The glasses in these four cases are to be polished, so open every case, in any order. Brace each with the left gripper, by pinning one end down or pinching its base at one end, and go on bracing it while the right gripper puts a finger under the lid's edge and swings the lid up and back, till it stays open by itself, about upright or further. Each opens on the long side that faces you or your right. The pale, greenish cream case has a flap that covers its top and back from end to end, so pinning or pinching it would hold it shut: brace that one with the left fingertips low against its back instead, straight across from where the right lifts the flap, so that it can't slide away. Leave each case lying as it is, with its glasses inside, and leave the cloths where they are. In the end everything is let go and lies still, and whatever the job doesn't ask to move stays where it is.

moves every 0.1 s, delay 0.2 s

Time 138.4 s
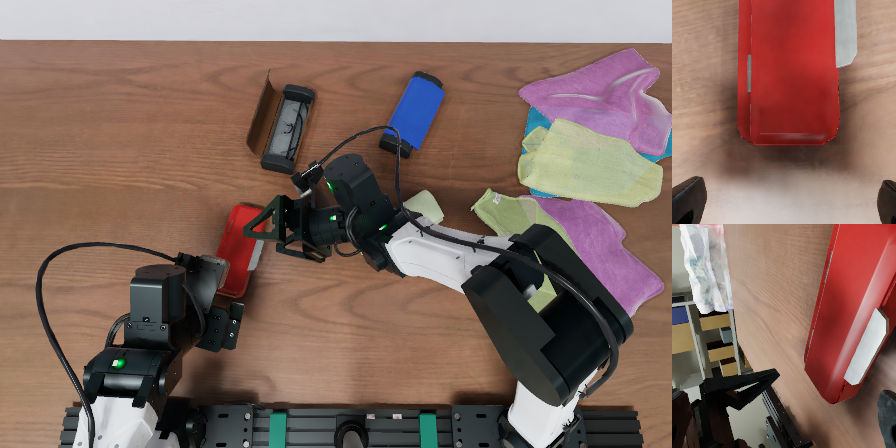C571 R471676305408540494540592497092 L452689281518587547596495473084

R508509497 L499496505503498499500
R508508497 L499496505503497499500
R506505499 L499497504503497499500
R504501501 L499498503502498499500
R502500501 L499499502
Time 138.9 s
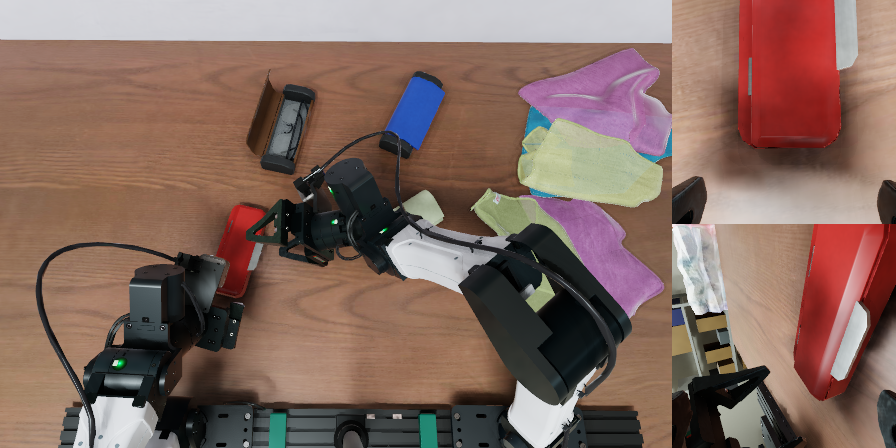C571 R472679304409541494542591496092 L452689282518586548596495473084

hold
R500498500
R500498500
R500498501
R500497501
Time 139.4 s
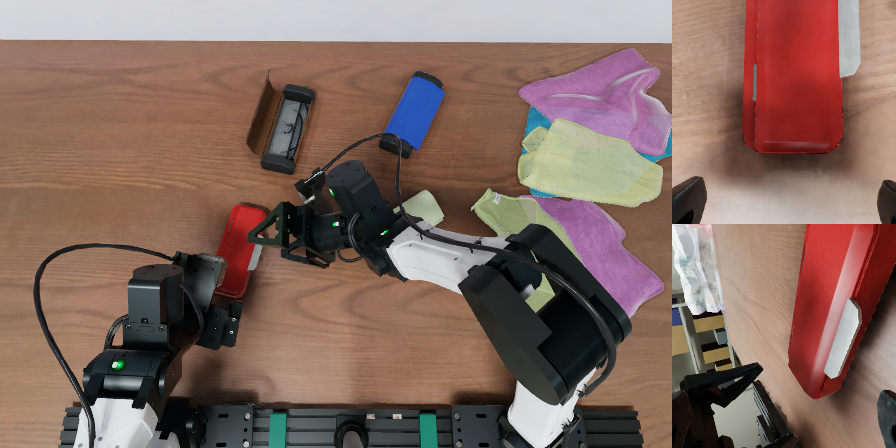C571 R473680303409542494542591496092 L452688282518585549597495474084

R500497501
R500497501
R500497501
R500497501
R494504502 L501507502
R489510503 L502514505
R489512503 L502514502
R488517503 L502515500
R485514503 L502513503
